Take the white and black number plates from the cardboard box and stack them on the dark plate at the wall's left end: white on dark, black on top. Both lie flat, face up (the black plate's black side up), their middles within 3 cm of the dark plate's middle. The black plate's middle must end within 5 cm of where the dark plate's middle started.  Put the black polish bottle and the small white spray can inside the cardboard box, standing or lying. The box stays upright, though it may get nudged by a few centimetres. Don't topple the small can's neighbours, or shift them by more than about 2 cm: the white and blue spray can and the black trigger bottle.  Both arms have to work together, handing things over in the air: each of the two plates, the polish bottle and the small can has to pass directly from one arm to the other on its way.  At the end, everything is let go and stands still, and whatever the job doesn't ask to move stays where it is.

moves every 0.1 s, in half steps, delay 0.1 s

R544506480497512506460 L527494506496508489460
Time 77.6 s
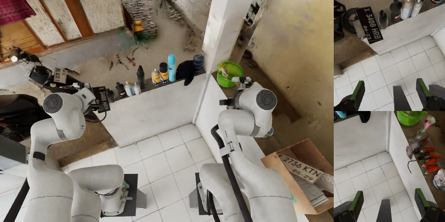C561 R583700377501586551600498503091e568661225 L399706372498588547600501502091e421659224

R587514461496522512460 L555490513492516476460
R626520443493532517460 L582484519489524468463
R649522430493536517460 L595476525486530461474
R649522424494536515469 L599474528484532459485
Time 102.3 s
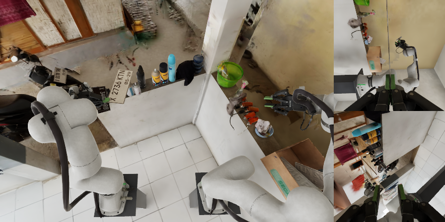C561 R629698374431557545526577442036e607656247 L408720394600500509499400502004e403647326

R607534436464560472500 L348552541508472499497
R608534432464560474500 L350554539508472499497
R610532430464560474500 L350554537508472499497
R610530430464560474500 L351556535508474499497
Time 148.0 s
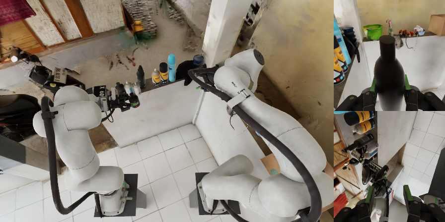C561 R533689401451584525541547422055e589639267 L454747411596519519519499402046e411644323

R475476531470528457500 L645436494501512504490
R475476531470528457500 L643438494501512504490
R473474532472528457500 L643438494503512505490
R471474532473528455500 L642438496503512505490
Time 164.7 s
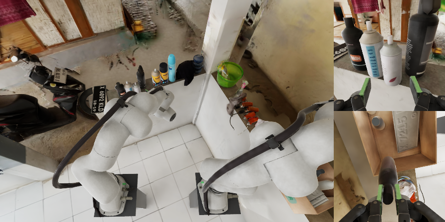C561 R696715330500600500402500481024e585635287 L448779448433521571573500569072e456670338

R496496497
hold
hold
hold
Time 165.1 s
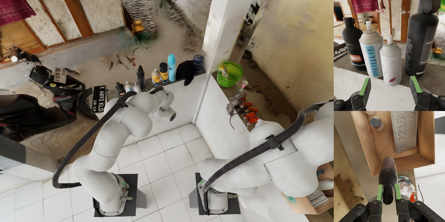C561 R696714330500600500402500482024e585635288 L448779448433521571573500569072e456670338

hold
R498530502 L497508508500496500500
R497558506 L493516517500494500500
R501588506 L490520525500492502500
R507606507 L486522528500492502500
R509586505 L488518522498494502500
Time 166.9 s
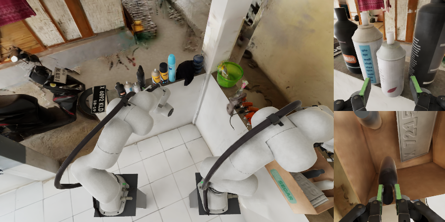C561 R697755331498600499402498482024e593639305 L440784457428521567568498573072e456678344

R498540498 L486504522497504504500
R496536497503500494490 L489504521497504504500
R496532499505500495490 L489502521497504504500
R496526499505500495490 L491502517497504504500
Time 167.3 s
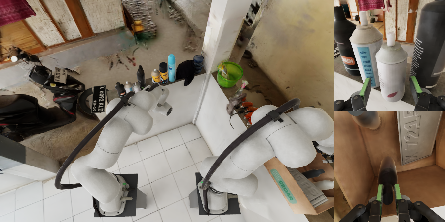C561 R696760331498600499402498482024e594640308 L438785458428521566568498574072e456679344

R496522497 L491502517497504504500
R496522497 L491502517497504504500
R496522497 L491502517495504503500
R496524499 L489502519495504503500
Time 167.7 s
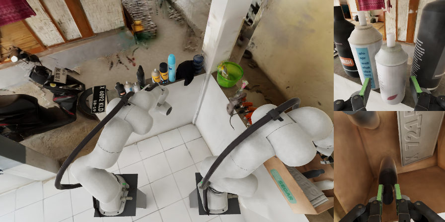C561 R696763331498600499402498482024e594641309 L437785459428521566567498574072e455679345

R496524499 L489502519495504503500
R496518499 L492502515497504504500
R498512498 L494502513497506504500
R498508498 L496502512497506504500
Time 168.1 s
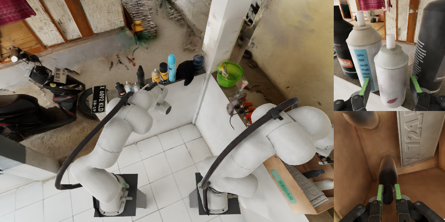C561 R695765331498600499402498481024e595641310 L436785460428521566567498574072e455680345

R500504498 L496500510497504504500
R500504500 L496500510
R498504500 L496500510
R498504500 L497500508
R498504500 L497500508
R498504500 L497500508
R498504500 L497500508
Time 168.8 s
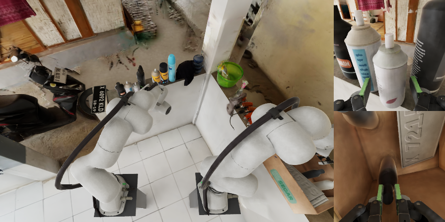C561 R696765330499600499402499481024e595641310 L436786460428521566568498574072e455680346

R496502499 L497500508
R496500501 L497500508
R496496501 L497500506
R495494503 L497500504
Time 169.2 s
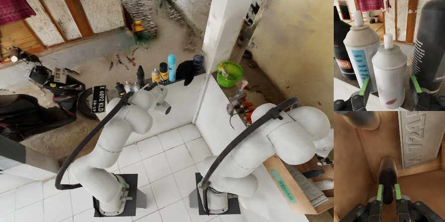C561 R696766330500600499402500482024e595641310 L436785461429520567568500573072e455680346

R495494503
R495494503
R495494503
R495492503
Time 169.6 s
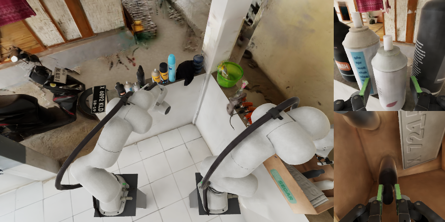C561 R696766330500600499402500481024e595641310 L436785461429520567569500573072e454680346

R496494501
R498494502
R498496500
hold
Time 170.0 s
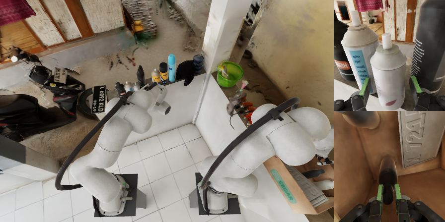C561 R696766330500600500402500482024e595641309 L436786462429521567569500573072e454680346

hold
hold
R498498500500500500519 L500496500500500500460
R498498500500500500519 L500496500500500500460
R498498500500500500519 L500496500500500500460
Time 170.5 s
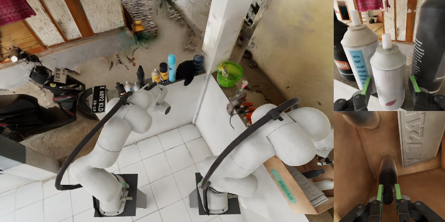C561 R696765331500600501402501482032e595641309 L436786462429521567569500573058e454680346

R498500498498500500510 L498498498500500500460
R498502498 L498498498500500500460
R497504495 L498498498500500500460
R497506495 L498498498500500500460
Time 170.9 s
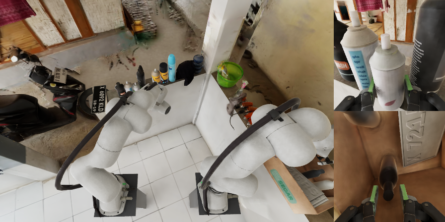C561 R696765331501600501402501482042e594640308 L436786462429521567569500573051e454680346

R497506495
R499504496
R499504496
R499504496
R499504496
R499466496 L508486487
R499426496 L520474479
R498390498 L539460459
R494364501 L554446442
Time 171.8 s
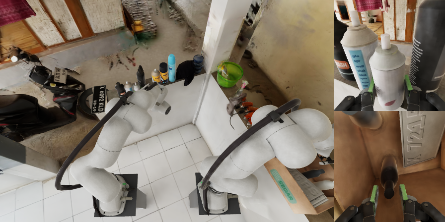C561 R697757330502600500402502480042e592639303 L439785460430522568570500572051e455678344

R490356502 L566434425
R486356502499502506500 L572428414
R476360512499496506500 L578428415502500502490
R468364521497492506500 L579430419502504502490
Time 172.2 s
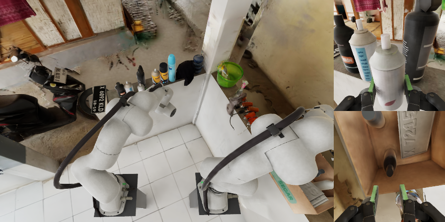C561 R696738331502600502402502478042e587636293 L450779452431522569571500571051e457673340

R448376547495480503500 L581434432500510502490
R431390568493470503500 L584438442499514504490
R411414587493460503500 L588440453499518504490
R402434596493454503500 L591440462501522504490
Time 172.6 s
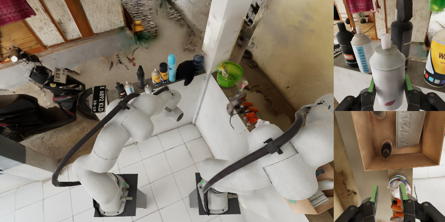C561 R686720343502600503408503461042e582635283 L467771444438523576578500563051e459666332

R400450596493450503500 L596440466504524503490
R400460594491448503500 L598442471504526503490
R399466592491446503500 L600444471502528502490
R399468590491444503500 L602446471502528502490
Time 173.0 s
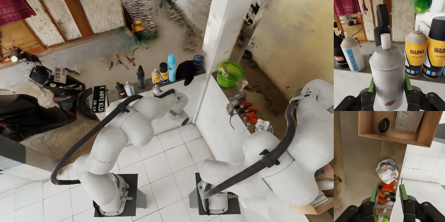C561 R673713357501600503419503441042e580634280 L481765441448521583585500553051e460663328

R397470587491444503500 L602448471500530502490
R396472583492444501500 L604448472500530500490
R394474581492444501500 L604450472500530500490
R393474578492444501500 L602450469500530500490
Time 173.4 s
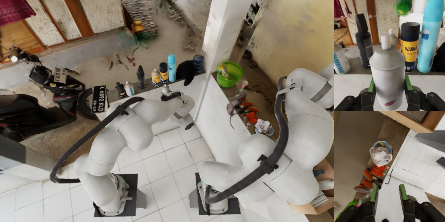C561 R657709372501600503440503420042e578634280 L498759438461521590592500540051e461660324

R389478576492444501500 L602450469500530500490
R387480574492444501500 L602452467500530500490
R383484573491444503500 L602452467500528500490
R381486573491444503500 L604452468500528500490
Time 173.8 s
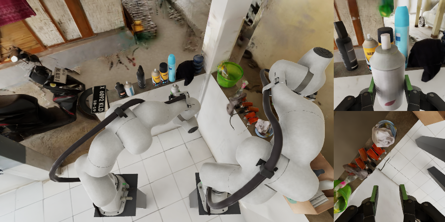C561 R637705386502600503469503405042e577634280 L516753433477521595597500524051e460657320

R379488572493444503500 L606452468500528500490
R375490572493444505500 L608450470500530500490
R374492569491444505500 L612450473502530500490
R374496567491444505500 L612450473502530500490
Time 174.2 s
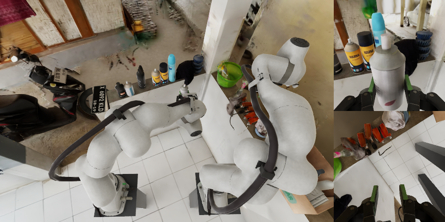C561 R618703397502600504497504400042e576634282 L531747428492521597600500508051e460656317

R372500565491444503500 L612452473502528500490
R372506565491444503500 L613454473500528500490
R371510561490444502500 L582464482500520500490
R369512561490444502500 L550476492500512500490
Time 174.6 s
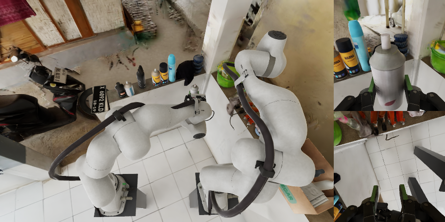C561 R601702405501600504523504403042e575634285 L545742424504521598600500496051e461655316

R368514556490444502500 L522486499
R366516554492444501500 L512490504
R364520552492444501500 L510492504
R365522550492444501500 L510492504
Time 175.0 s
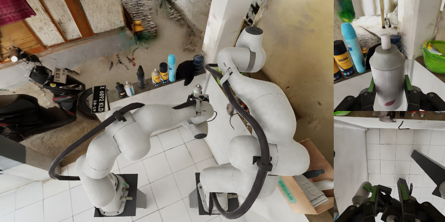C561 R580703411501600503550502413042e573633290 L546742424505521598600501494051e461655315

R364522552492446501500 L510492504
R364524556494446501500 L510492504
R362524557494444501500 L510492504
R361526559494444501500 L507492505
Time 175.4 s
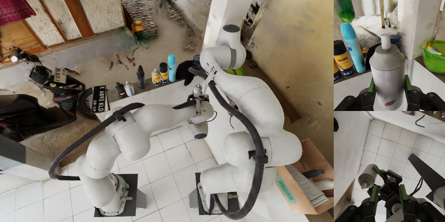C561 R560705416501600502573501431042e570634295 L547741424506521598600501494051e461655315

R402522547494460501500 L505494505
R444518538496478501500 L504496503
R480514527496490501500
R495510519
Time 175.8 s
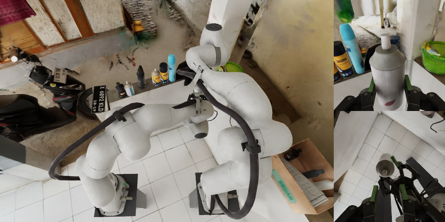C561 R548707420501600502583500444042e567634300 L548741424506521597600500494051e461655315

R496508516
R496510516
R496510516
R496512514
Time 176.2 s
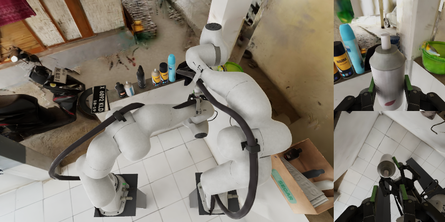C561 R548706420501600502583500445042e567634301 L548740424506521598600501494051e461655315

R496512514
R496512514
R496512514
R496512514
R496510514
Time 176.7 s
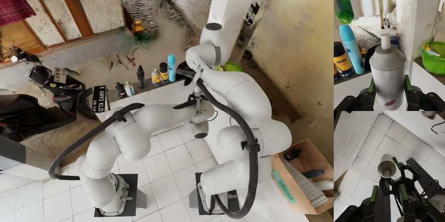C561 R548707421500600502583501445042e567635302 L548740424506521598600501493051e461655315

R496508510
R495504505
R496500499
R496498497
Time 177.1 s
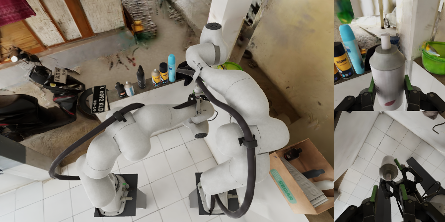C561 R548708423500600501583500445042e566635304 L548740424506521598600501493051e461655315

R497498495
R497498495
R497498493
R497498493
R497498493
R497498493
R497498493
R497528493498500502534
R499556496498500502534
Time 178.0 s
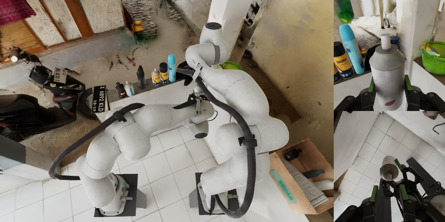C561 R548708423500600501583501445045e566635304 L548740424506521598600501494051e461655315

R501580496498500500532
R500590498500500500522
R500572498502500500512
R500560498
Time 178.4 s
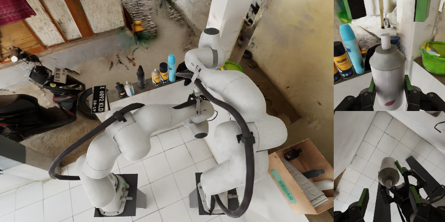C561 R548719422500600498583499445077e565635306 L548740424506521598600500494051e461655315

R500548498
R500544498
R500534498
R498532498
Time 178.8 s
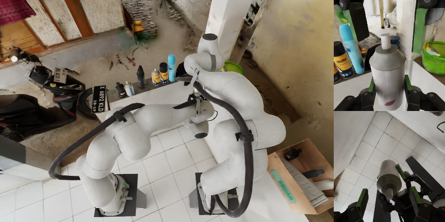C561 R548724422500600498583499445077e565636307 L548741424506521598600501494051e461655315

R498528498
R500528498
R500530498
R500530498
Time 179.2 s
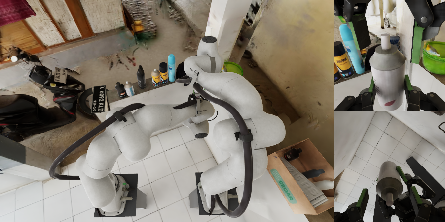C561 R548728422500600498583499445077e565636308 L548741424506521598600501494051e461655315

R500530498
R500524498
R500518498
R500512498
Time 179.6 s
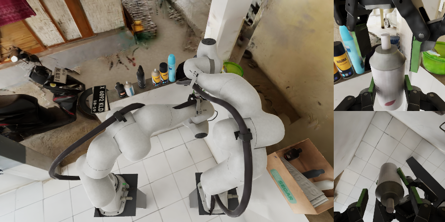C561 R548730422500600498583499445077e565636308 L548741424506521598600501494051e461655315

R500510498
R501506496
R501502494
R501498494
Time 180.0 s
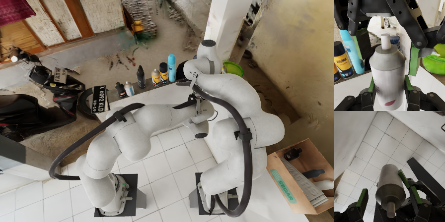C561 R548732423500600499583500445077e565636308 L548741424506521598600500494051e461655315

R501496494
R501494494
R501494494
R501496496
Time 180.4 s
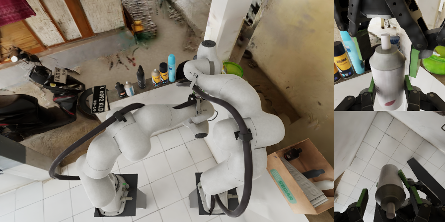C561 R548731423500600500583500445077e565636308 L548741424506521598600500494051e461655315

R501496496
R501498496
R501498496
R501496496
R501496496500500500460
R501496496500500500460
R501496496500500500460
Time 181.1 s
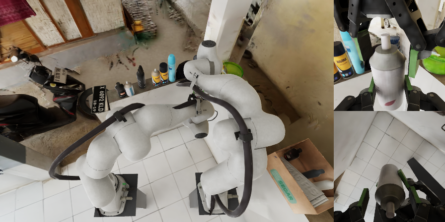C561 R548731423500600500583500445063e565636308 L548741424506521598600500494051e461655315

R501496496500500500460
R500496498500500500460
R498496498500500500460
R498496498500500500460
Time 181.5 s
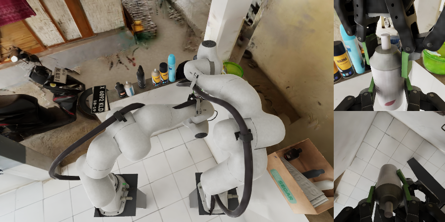C561 R548731422500600500583500445051e565636307 L547741424506521598600500494051e461655315

R498496498500500500460
R498496498
R498496498
R498496498
R498496498
R498496498
R498496498
R498496498
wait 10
L498502498500500500530
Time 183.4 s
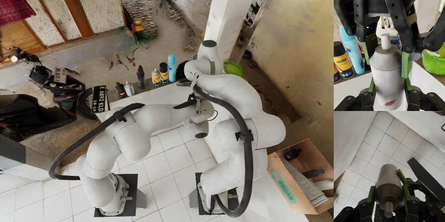C561 R548731422500600500583500445051e565636307 L548740424506521598600500494051e461655315

L498502498500500500530
L498502498500500500530
L496502499500500500520
R511500506 L493494469500498500511
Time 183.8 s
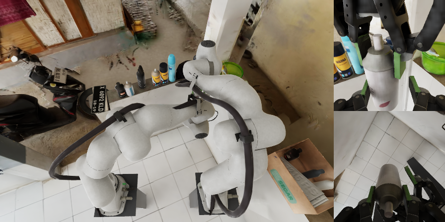C561 R546731421499600500584500446051e565636307 L549740423507521598600500493079e461655314

R515502506 L487488437
R539496498500510500490 L469484414
R558488493500514500490 L451482399
R598478479500524500490 L419486408
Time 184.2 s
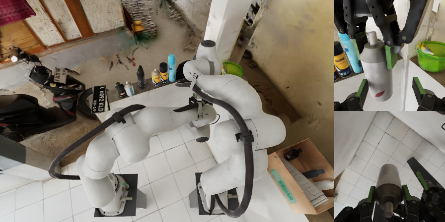C561 R548730421499600499583500444051e566635305 L551739414509520598600500491080e459652311

R629468467500530500490 L395492423498494500500
R646462458502534500490 L379496435498492500500
R653460453502534498490 L374498440498492500500
R651460451501534496490 L376496440498494500500
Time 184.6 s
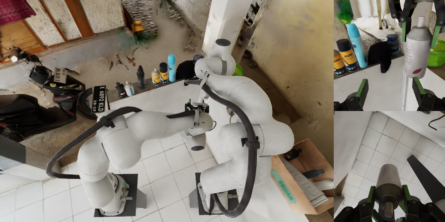C561 R567725417498600500574501433051e570634300 L540738405508521598600501492080e453646305

R648462448501536496490 L380494439
R645466450501536496490 L408492453
R646468448501536496490 L434492469
R646472446501536496490 L456492485
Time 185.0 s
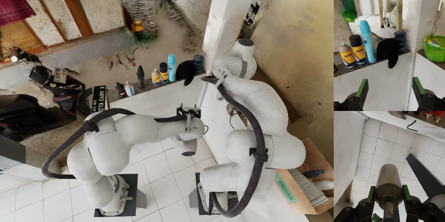C561 R588719409498600500562501422051e573634292 L529738398508522597600501492080e446641301

R645474442499536496490 L469496493
R643476437499536496490 L474498498
R642480433499536496490 L476500498
R641484429499536496490 L480500499
